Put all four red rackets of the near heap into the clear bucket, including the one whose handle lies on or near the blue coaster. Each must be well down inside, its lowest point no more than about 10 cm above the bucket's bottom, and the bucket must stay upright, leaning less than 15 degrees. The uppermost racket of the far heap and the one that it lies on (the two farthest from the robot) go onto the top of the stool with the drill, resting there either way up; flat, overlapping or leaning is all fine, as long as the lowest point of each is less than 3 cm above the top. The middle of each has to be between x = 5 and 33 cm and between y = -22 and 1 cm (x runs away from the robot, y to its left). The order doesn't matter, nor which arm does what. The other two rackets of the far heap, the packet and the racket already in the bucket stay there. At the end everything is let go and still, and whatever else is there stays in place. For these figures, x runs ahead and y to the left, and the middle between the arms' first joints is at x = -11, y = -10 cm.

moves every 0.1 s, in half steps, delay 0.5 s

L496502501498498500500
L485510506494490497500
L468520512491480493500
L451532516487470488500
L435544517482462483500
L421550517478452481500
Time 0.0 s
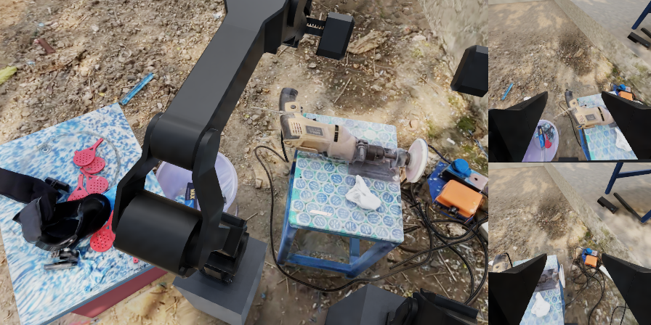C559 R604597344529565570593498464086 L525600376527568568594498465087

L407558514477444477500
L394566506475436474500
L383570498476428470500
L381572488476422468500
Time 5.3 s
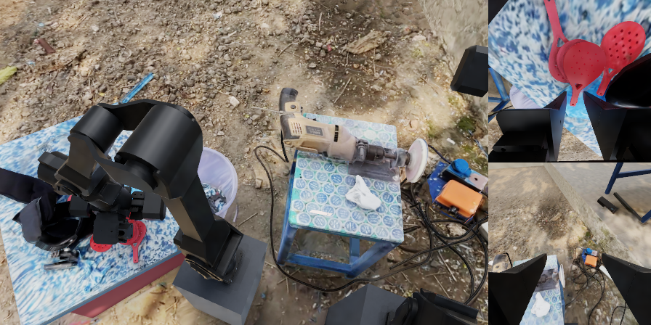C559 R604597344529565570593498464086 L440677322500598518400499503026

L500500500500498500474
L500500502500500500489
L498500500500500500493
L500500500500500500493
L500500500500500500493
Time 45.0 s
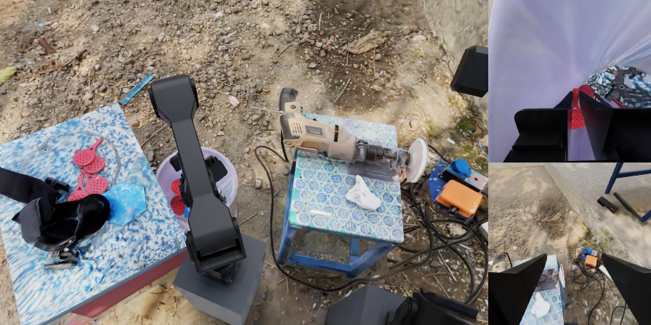C559 R604597344529565570593497464086 L466723370480577561554561441007

L500500500500500500516
hold
hold
hold
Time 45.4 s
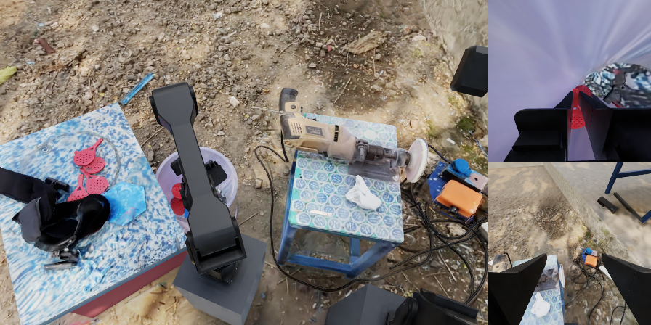C559 R604597344529565570593497464086 L465728370480576561554561442008

hold
L502486498
L502472498
L505444497
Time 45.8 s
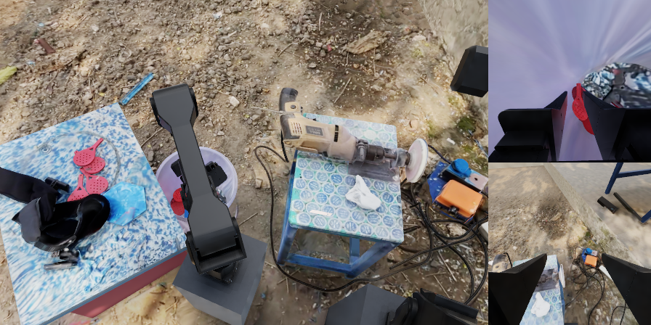C559 R604597344529565570593497464086 L465728370480576561554561441024

L507422495
L509400493
L511388491
L491386493497486492500
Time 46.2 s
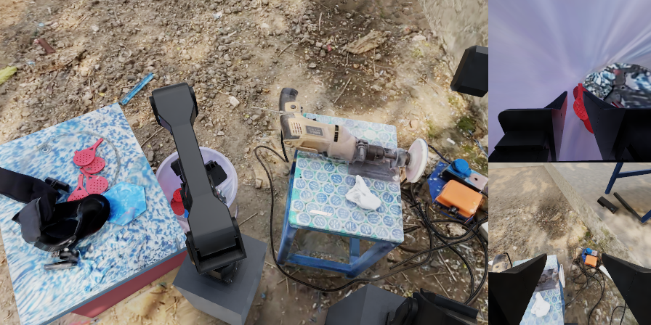C559 R604597344529565570593497464086 L465726370480576562553561442024

L469390490492474483500
L443398490491468479500
L431408487489468480500
L417418489491468481500
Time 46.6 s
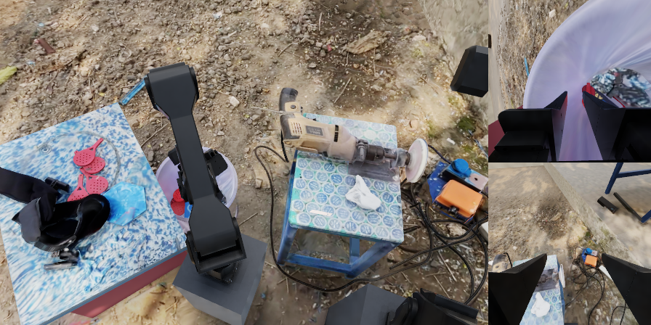C559 R604597344529565570593497464086 L467706370480576562553561442024

L409428486491468481500
L403434487493468481500
L401438484491468481500
L401440484493468481500
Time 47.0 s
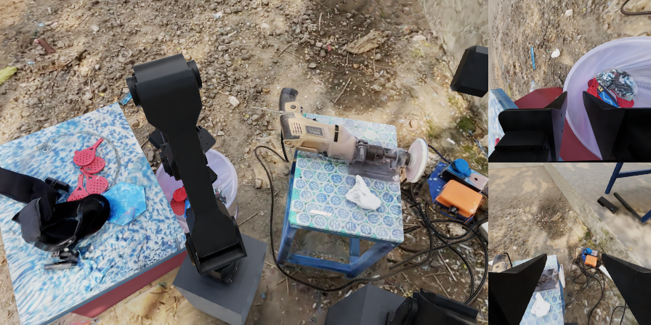C559 R604597344529565570593497464086 L457686368478582552571550450024

L401440484492466483500
L443466490495480489500
L484490498497494495500
L502504500
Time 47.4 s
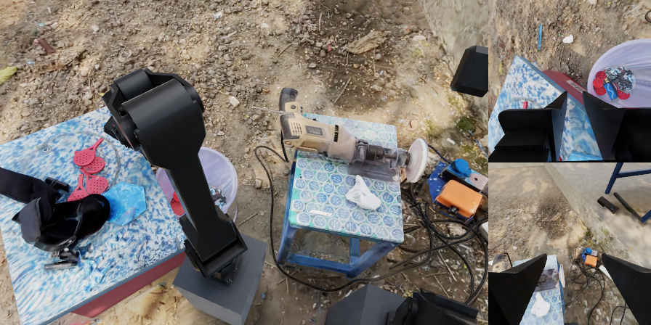C559 R604597344529565570593497464086 L438673366479588542587537466024

hold
hold
hold
L498500500500498498500
